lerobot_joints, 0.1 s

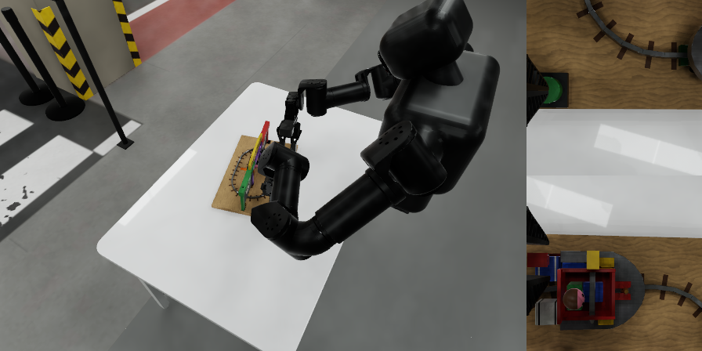R joints -35 -32 53 -92 32 28 81, 419 -104 77, -10 24 -97, 96 28 -3, 26. L joints -45 45 -74 -117 21 78 -29, 346 124 71, 4 -17 -99, -96 -27 1, 0. Camera 49 745 1082, 31 -55 -78, -87 -50 0
{"right_j1.pos": -34.8, "right_j2.pos": -32.4, "right_j3.pos": 53.1, "right_j4.pos": -91.6, "right_j5.pos": 31.7, "right_j6.pos": 28.1, "right_j7.pos": 81.4, "right_grip.pos": 26, "left_j1.pos": -44.6, "left_j2.pos": 44.6, "left_j3.pos": -73.6, "left_j4.pos": -117.1, "left_j5.pos": 21.5, "left_j6.pos": 78.3, "left_j7.pos": -29.0, "left_grip.pos": 0}

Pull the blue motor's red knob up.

{"right_j1.pos": -34.8, "right_j2.pos": -32.3, "right_j3.pos": 53.3, "right_j4.pos": -91.7, "right_j5.pos": 32.2, "right_j6.pos": 28.4, "right_j7.pos": 81.4, "right_grip.pos": 0, "left_j1.pos": -44.6, "left_j2.pos": 44.6, "left_j3.pos": -73.6, "left_j4.pos": -117.1, "left_j5.pos": 21.5, "left_j6.pos": 78.3, "left_j7.pos": -29.0, "left_grip.pos": 0}
